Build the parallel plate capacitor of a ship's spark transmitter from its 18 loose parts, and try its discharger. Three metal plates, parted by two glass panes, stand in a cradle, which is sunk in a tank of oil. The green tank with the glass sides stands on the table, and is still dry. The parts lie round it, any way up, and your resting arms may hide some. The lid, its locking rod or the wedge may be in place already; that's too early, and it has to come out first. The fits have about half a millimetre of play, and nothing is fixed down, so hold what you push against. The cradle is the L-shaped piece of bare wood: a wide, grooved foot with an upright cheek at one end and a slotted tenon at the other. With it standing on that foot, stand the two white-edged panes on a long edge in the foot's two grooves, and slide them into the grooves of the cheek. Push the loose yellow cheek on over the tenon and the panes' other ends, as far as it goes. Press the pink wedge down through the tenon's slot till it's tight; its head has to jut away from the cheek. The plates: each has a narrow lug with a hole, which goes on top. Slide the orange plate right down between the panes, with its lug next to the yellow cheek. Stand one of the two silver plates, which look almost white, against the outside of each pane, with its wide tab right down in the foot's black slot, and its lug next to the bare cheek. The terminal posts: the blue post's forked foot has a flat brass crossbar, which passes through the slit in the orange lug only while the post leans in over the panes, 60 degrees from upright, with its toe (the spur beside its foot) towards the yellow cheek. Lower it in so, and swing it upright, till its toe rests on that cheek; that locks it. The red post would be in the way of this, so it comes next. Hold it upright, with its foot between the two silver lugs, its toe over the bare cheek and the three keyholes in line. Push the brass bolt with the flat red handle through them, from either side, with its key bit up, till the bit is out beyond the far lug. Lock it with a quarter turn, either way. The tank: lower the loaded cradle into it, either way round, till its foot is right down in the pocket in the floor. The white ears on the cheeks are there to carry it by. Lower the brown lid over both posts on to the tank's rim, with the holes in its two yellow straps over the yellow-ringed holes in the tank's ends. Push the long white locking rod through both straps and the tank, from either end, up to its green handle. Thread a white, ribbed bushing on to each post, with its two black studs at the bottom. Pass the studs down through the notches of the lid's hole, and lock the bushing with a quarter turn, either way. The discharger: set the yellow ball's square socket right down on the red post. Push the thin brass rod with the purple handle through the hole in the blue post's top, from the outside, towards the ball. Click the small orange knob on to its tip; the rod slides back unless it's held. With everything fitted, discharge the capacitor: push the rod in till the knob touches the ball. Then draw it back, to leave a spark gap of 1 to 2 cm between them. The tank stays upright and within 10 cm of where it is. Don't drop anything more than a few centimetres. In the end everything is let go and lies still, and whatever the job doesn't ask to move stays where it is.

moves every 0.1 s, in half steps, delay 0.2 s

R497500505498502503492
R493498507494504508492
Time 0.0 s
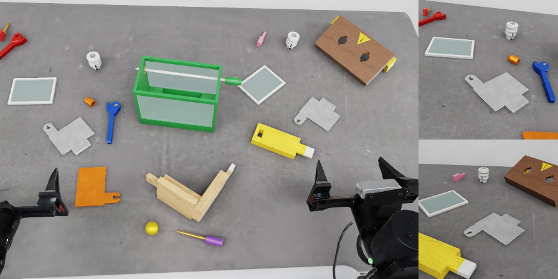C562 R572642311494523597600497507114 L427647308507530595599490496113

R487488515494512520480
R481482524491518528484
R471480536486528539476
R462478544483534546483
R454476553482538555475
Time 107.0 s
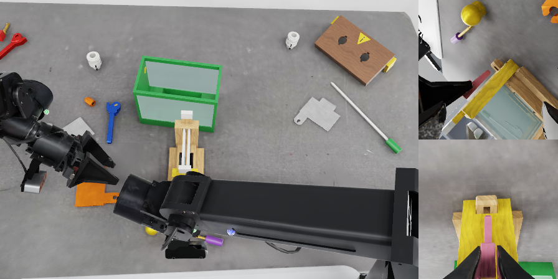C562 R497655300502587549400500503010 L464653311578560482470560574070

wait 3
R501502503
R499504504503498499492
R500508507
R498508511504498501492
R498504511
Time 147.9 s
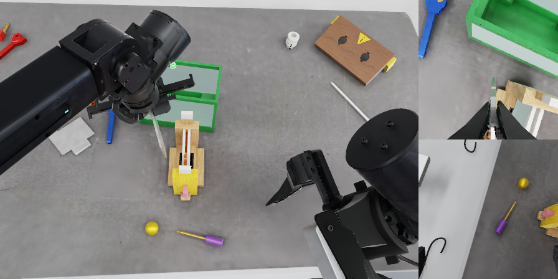C562 R526603271452588501466480592091 L485638332503595531597490522004

R407568589554500464500 L505520493494502508497
R402570579560498466500 L498508496
R398574571564496464500 L495504497
R408568553560494469500 L493504495
R417560540558494472500 L493506493
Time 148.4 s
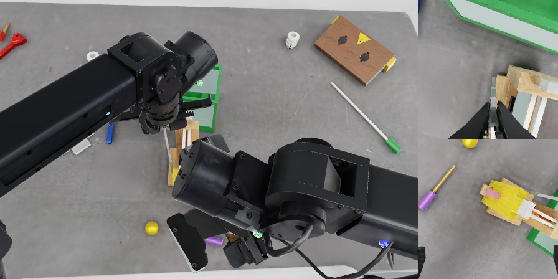C562 R502623288482590540451457576091 L488642331500596528598494519004

R440538524544496482500 L493506493
R458526515532496488500 L495504494
R479506510518500498500 L495504497
R489500505509500501500 L497504498
R498500503
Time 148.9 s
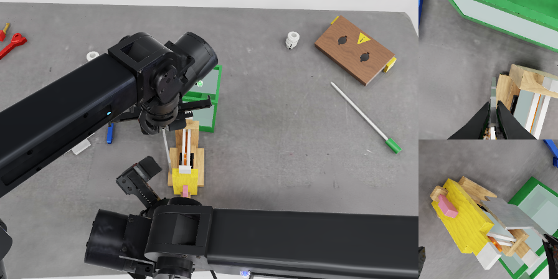C562 R489635292493575565439445557091 L487643330499596527598496519004

hold
hold
hold
hold
hold
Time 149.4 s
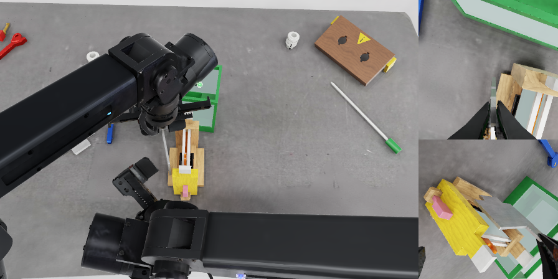C562 R489635292493575566439444556091 L487643330498596526598496519004

hold
L506498502
L511496502
L517496500502502501497
L521494497
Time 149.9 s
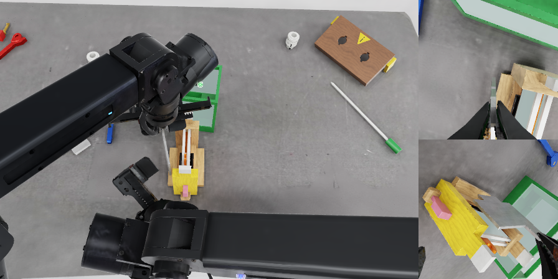C562 R489635292493574566439444556091 L488643330498596526598497519004

L522496496501506498497
L522496493501510498497
L521498495501516498497
L523498499501520498497
L522498500501522498497
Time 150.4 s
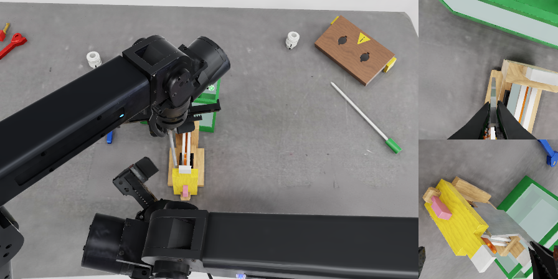C562 R489635292493574566439444556091 L492643329499596527599497514004

L521498502499522497497
L521498502499518497497
L519498501499516497497
L516500501499512497497
L513500502499508497497
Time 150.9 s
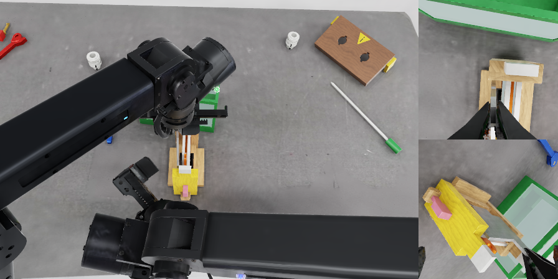C562 R489635292493574566439444556091 L495643329502596527600498499004

L512504501
L511506502
L509510501
L506514499
L506514499
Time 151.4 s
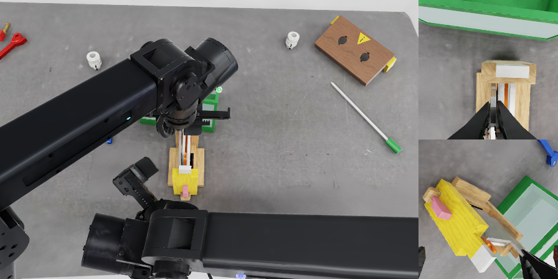C562 R489635292493574566439444556091 L496644329503596528600498497004

L503512499
L502512501
L500512500
L502508501
L502504501
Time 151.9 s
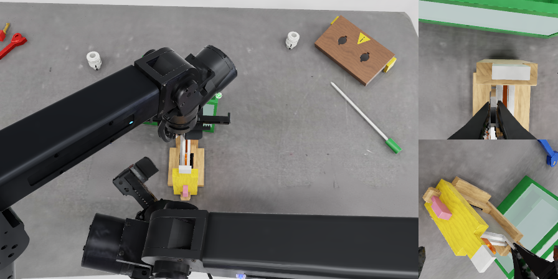C562 R489635292493574566439444556091 L496648329504596527600497497004

L500504500
hold
hold
hold
hold
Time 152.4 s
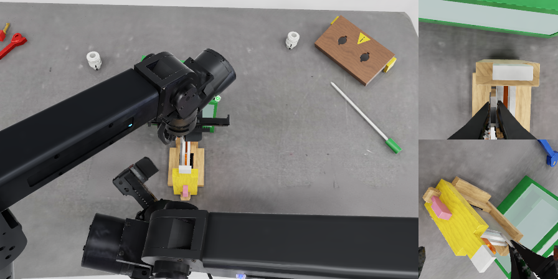C562 R489635292493574566439444556091 L496649329504596527600497497004

hold
L500500500
L500500500500500500514
L500500500500500500509
L500498500500500500505
hold
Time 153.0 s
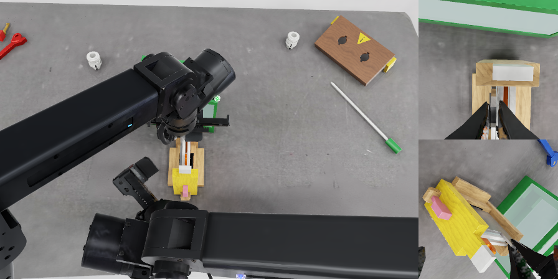C562 R489635292493574566439444556091 L496649329504596527600497497013

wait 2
L500492500
L499484497
L491468496500496500509
L482456495499494502509
L449446504500482500540
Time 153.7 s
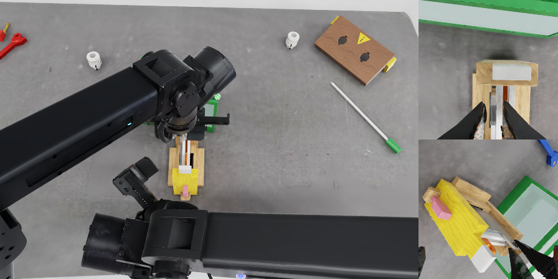C562 R489635292493574566439444556091 L496647329504596527600497497016

L419448508500472500540
L385464516498460499540
L369480517497454501540
L367510518496450499537
L374530518498452499520
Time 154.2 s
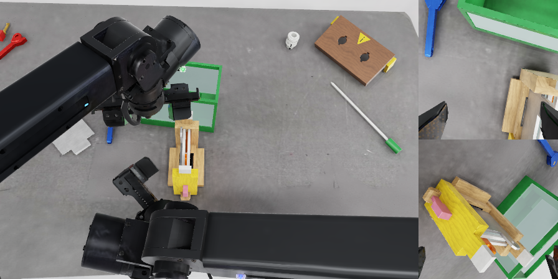C562 R489635292493574566439444556091 L475637333498596527598496520084

L384558520499456497506
L390574522502458497500
L404574519502462497500
L416566520502466497500
L441546515505476496500
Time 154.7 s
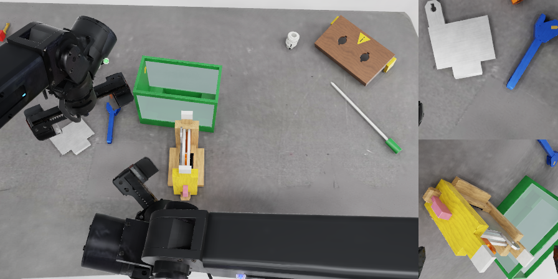C562 R489635292493574566439444556091 L445651337488597521584499554103

L463534508502484497500
L487514505502494497500
L498504503
hold
L504500498
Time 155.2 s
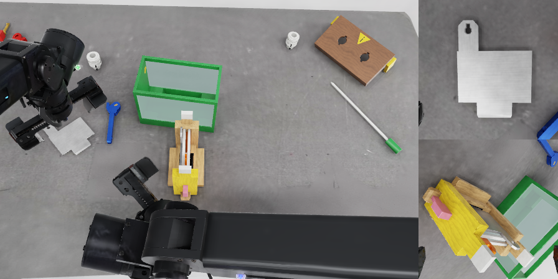C562 R489635292493574566439444556091 L436658339486597521577497564103

L504500498
hold
hold
hold
hold
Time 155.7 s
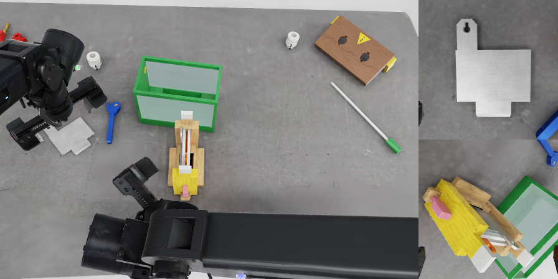C562 R489635292493574566439444556091 L436658339487597521577496564103

hold
L499510502
L497522505
L492540509500498500500
L488550511
L492538509
L493530510
L494530508
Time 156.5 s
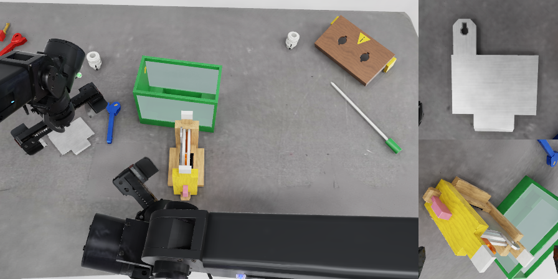C562 R489635292493574566439444556091 L435666340487597521576496565103

L493532507
L497520505
L497516505
L495516504
L495518504
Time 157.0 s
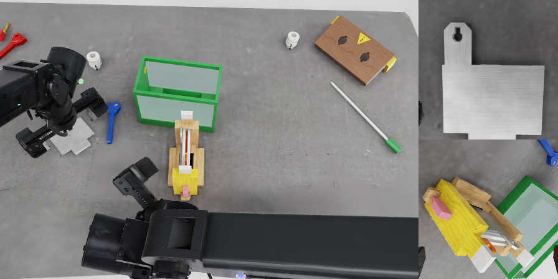C562 R489635292493574566439444556091 L434671342487597522576496565103

L496518502
L496518502
L496518502
L496510502
L497506501
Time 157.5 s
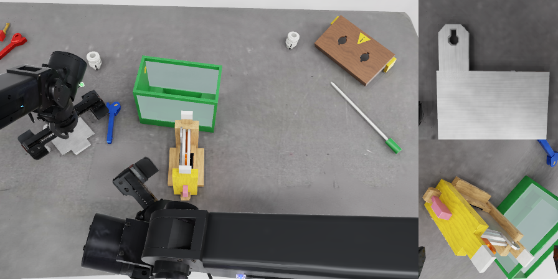C562 R489635292493574566439444556091 L433675342487597522576496565103

L497506501
L497506501
L497506501
L497506501
L497506501
L497504501
L499504502
L497502501
L497502501500498500460
L497504501500498500460
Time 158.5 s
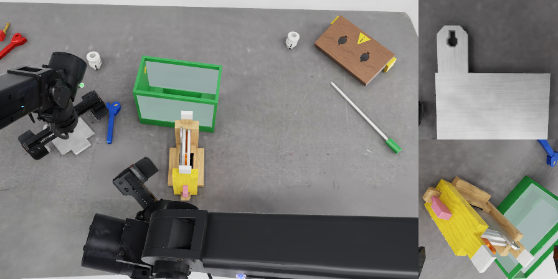C562 R489635292493574566439444556091 L433675342487597522576496565103

L502502501500500500460
L504502501498500499460
L504502501498500499460
L503502499498500499460
L504502498
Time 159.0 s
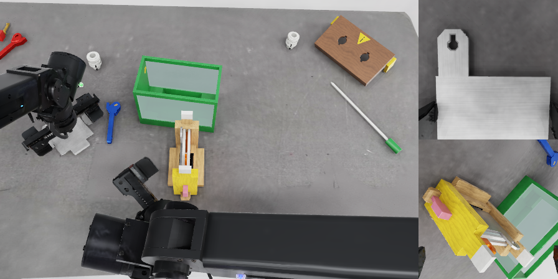C562 R489635292493574566439444556091 L433675343486597522576497565082

L504502498
L504502498
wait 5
R503492502500494500491 L504494498
R508484506500486500491 L504488498
R518464512501468498478 L512470493504508498490
R524452519501454498482 L520454489511516498490
R532438524504440498473 L535438480521532497490
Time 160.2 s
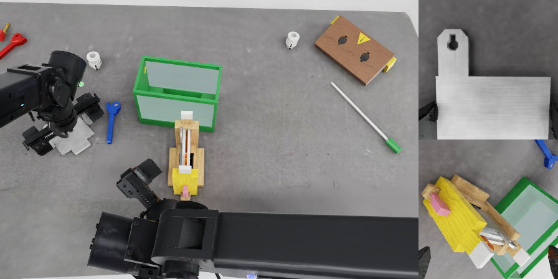C562 R491632293487574566434444550075 L434674342488597521576495564081

R534432525507430497481 L550434476529546496490
R534426525508422496474 L566434470538558494490
R535424524509418494482 L578434468543566493490
R533428515511420495482 L580432468546570493490
R532432510512424496490 L582430469547572491490
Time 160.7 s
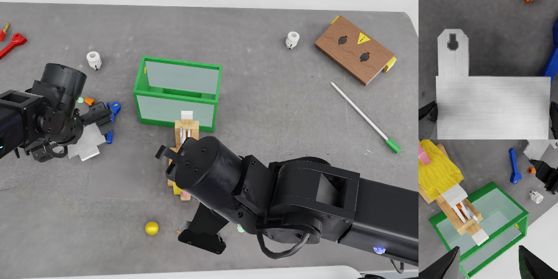C562 R504616301457573554418444511033 L448661332506590544593479529081

R523450501509442497495 L582430469547570491490
R515468496507458497500 L584428466550570491490
R506486492503476499500 L585426464550570491490
R503494492500488500500 L586424462550572491490
R500498493 L586424462551572489490
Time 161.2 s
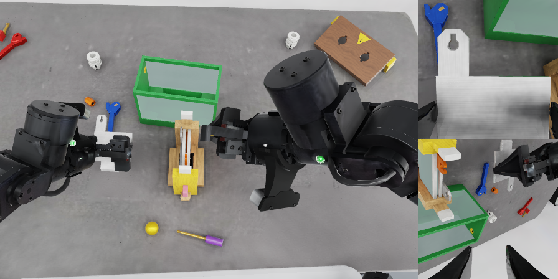C562 R510605305440570538420445476023 L467648321544570557590471466081

R501498496 L589422459551572489490
R501496496 L588422456551572489490
R501496496 L588420453552572487490
R499498497 L575428457548564487490
L564434459542556488490
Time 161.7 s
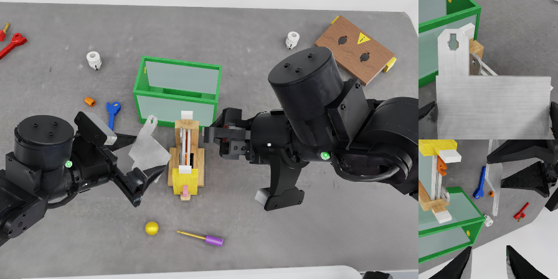C562 R510605304439571536420445475023 L486634309579546541552486416081

L545444473534538489490
L532452481527528492490
L517466492518514495490
L507474497511506495490
L502480501508502496490
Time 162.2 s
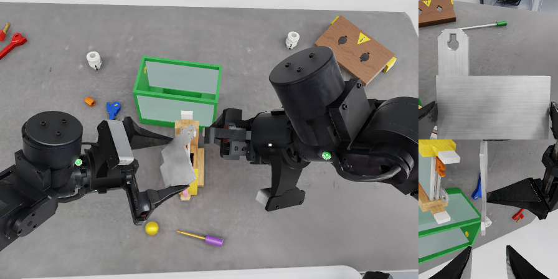C562 R510605304439571536421445474023 L496627303591535523525501403081

L502480501508502496490
L501480503508500496490
L501482503507500497490
L501486503
L500492500
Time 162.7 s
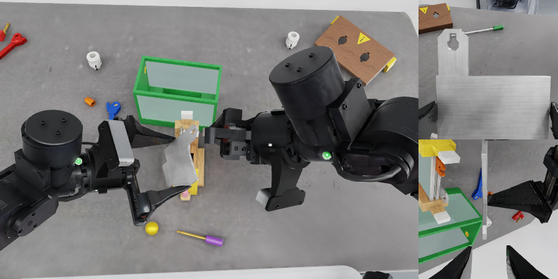C562 R510605304439571536421445474023 L496626303591534523524503403081

L500496500
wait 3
R494506505
R486512510
R478522514
R477524516500498500500
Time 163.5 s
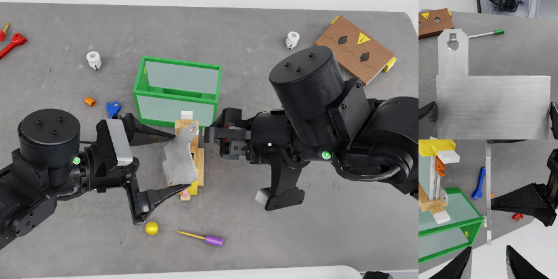C562 R509606305439571536421445474023 L496625303591533524524504403081

R480520515
R483512510
R487510508
R488512507
R488514507
